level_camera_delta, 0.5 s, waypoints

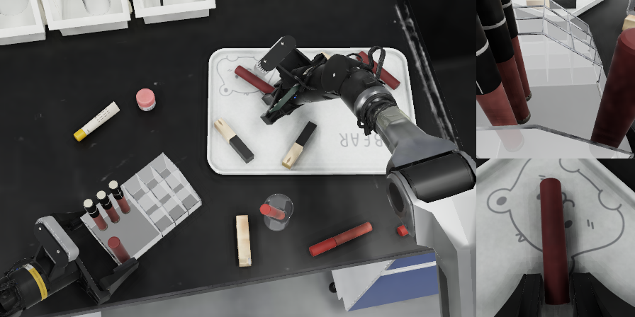R 68 948 562, -44 82 37, 62 -2 78, 17. L -210 942 281, 68 41 60, 66 -1 -75, 93. Camera 968, 0 91 41, 100 0 0

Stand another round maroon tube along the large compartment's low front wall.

R500491500502501501485 L500500500500500500490
